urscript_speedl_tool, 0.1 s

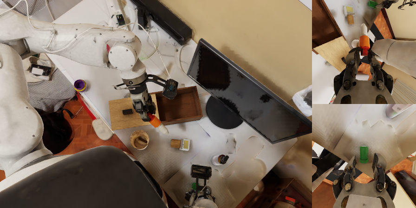R 158 983 -65, 4 95 30, 99 0 -13, 50. L -31 817 188, 23 77 -60, -15 -58 -80, 20. Camera 1041, 0 96 27, 100 0 0

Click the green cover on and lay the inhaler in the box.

speedl(in_tool([0.001, -0.002, 0.073, 0.00, 0.00, 0.00]), a=5) # right
rq_move(146) # right
speedl(in_tool([0.000, 0.000, 0.000, 0.00, 0.00, 0.00]), a=5) # left
rq_move(255) # left
